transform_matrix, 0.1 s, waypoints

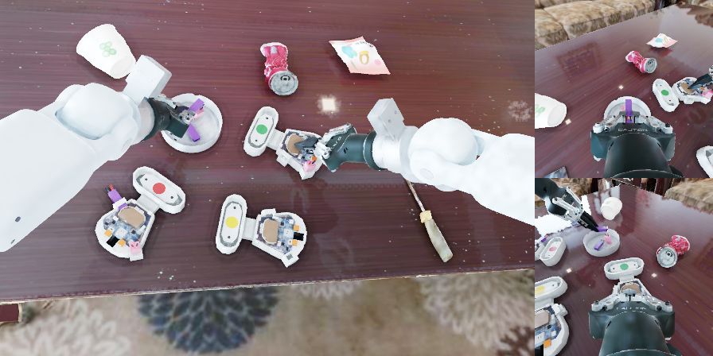R 611 -64 32, 44 52 -73, 76 -65 0, 0. L 660 139 63, 51 -46 -72, -67 -74 0, 13. Camera 156 200 866, 41 -21 -89, -10 -98 19
right matrix: 0.478 0.760 0.440 0.611 0.555 -0.650 0.520 -0.064 0.681 -0.005 -0.732 0.032; gripper: 0.000
left matrix: 0.538 -0.669 0.514 0.660 -0.483 -0.744 -0.463 0.139 0.691 0.001 -0.723 0.063; gripper: 0.013

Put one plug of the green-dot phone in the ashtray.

right matrix: 0.488 0.758 0.432 0.607 0.560 -0.652 0.511 -0.066 0.669 -0.007 -0.743 0.026
left matrix: 0.539 -0.665 0.518 0.682 -0.480 -0.747 -0.459 0.159 0.692 -0.001 -0.722 0.046; gripper: 0.000
